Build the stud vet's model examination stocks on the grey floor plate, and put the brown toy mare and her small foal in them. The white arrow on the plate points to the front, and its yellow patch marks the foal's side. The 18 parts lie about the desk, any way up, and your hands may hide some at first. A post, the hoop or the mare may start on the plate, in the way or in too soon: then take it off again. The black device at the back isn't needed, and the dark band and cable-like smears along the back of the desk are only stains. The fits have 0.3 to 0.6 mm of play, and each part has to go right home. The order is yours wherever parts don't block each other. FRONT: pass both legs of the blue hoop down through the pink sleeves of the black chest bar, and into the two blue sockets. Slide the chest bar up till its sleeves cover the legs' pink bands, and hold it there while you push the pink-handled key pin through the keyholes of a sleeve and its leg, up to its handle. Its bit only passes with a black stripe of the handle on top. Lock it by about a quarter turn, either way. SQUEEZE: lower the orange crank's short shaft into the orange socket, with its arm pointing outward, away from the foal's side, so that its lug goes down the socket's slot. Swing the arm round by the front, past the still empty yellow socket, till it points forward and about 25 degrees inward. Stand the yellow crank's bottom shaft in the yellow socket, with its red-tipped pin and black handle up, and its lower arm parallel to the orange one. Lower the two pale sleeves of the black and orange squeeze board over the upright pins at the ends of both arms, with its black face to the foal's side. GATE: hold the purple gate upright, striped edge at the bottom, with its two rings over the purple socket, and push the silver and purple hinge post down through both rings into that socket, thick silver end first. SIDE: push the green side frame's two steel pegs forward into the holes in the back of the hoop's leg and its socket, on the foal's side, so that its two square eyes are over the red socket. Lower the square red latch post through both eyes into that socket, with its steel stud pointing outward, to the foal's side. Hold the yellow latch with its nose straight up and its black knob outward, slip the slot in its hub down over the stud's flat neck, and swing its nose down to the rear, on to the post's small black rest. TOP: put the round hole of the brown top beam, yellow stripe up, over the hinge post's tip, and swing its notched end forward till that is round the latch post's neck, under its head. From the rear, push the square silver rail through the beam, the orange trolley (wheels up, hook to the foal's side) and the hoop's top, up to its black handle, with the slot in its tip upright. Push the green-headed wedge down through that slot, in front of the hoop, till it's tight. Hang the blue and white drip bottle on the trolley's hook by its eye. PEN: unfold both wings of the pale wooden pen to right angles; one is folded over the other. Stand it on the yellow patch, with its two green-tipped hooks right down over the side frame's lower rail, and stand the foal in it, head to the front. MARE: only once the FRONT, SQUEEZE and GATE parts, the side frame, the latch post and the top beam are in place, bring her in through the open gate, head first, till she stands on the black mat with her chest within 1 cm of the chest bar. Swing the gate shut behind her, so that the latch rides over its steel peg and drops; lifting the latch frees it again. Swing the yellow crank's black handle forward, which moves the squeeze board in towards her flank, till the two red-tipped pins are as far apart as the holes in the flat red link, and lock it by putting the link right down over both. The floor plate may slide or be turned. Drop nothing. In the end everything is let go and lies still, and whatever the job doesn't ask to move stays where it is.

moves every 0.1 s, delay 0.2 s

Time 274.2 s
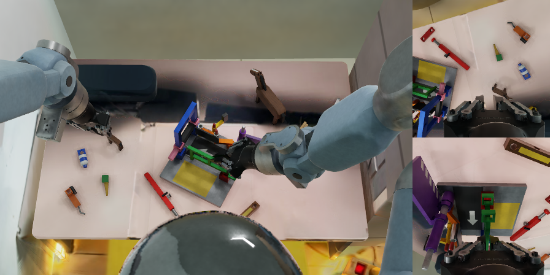C564 R504784373443576530453500412008e578641339 L445765379519597512404516524018e410624314

L493505503498495497500
L493505503498495496500e502503502
L495503502500497498500e504500502
L494502500
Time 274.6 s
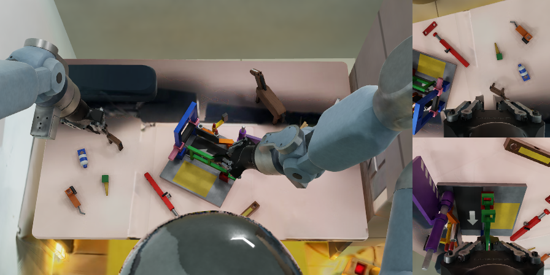C564 R504784373443576530453500412008e578641339 L443766381524596511404522517018e410625315

L499501499
hold
L499501499
L499501499
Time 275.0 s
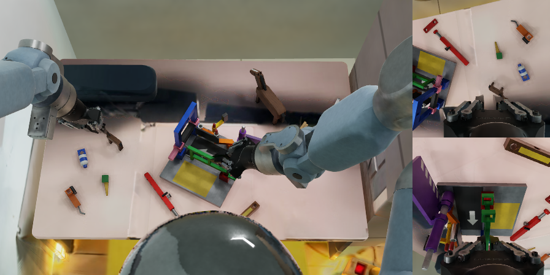C564 R504784373443576530453500412008e578642339 L442766381523596512404521516018e410625315

L498501499
L498501499
L498501499
L499501499
L499501499
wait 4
R499501501
R497502501499501500493
R497502501
R497501500
hold
R499500499
R498500499
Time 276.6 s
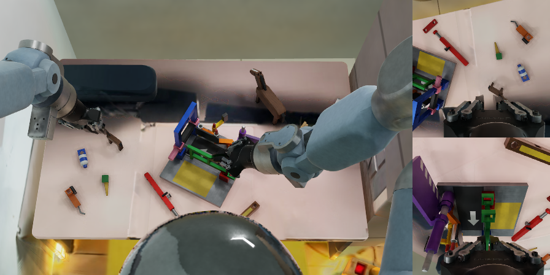C564 R503785373443577530453500412008e577642339 L442766381523596512404521516018e410625315

hold
hold
R499500499
R499499498
hold
hold
hold
hold
hold
R500500501
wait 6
R499501500
R499501501
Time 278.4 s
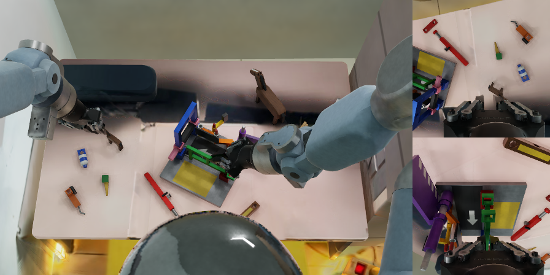C564 R503784373443577530453500412008e577642339 L442766381523596512404521516018e410625315

R498500501
R497500501
R496500501
R497500501
R496500502
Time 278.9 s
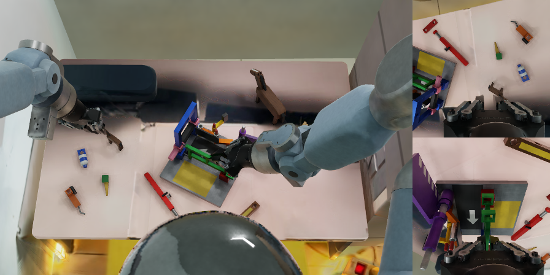C564 R502784374443577530453500412008e576642339 L442766381523596512404521516018e410625315

R494500503
R494500504
R494500503
R495500503
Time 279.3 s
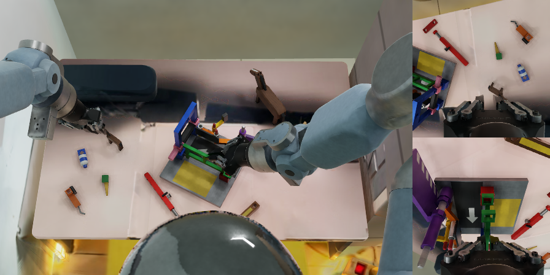C564 R500785375443577530453500412008e575642340 L442766381523596512404521516018e410625315

R497500502
hold
hold
hold
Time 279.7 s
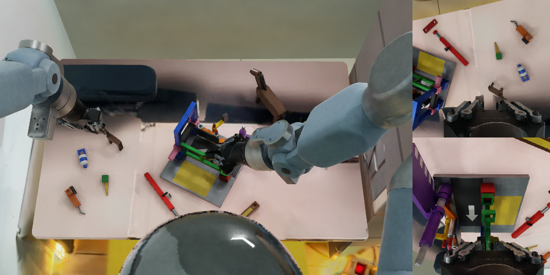C564 R499785375443577530453500412008e575643340 L442766381523596512404521516018e410625315

R499500500500500500514
R499500500500500500512
R500500500500500500510
hold
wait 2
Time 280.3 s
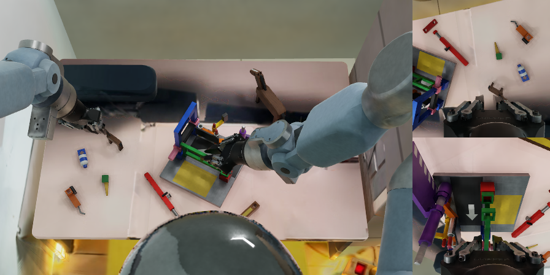C564 R499784375443577530453500412019e576641339 L442766381523596512404521516018e410625315

hold
R509489494
R517478490
R509478486499507501509
R496484481497513502509
R481491474494515503507
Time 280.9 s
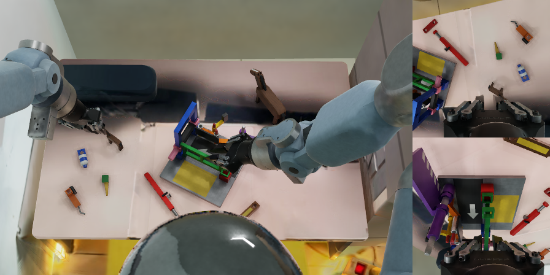C564 R503778372445577534446499416023e578638338 L442766381523596512404521516018e410625315

R477494477494517503500
R474496477494517503500
R474496475494517504500
R474496476494517504500
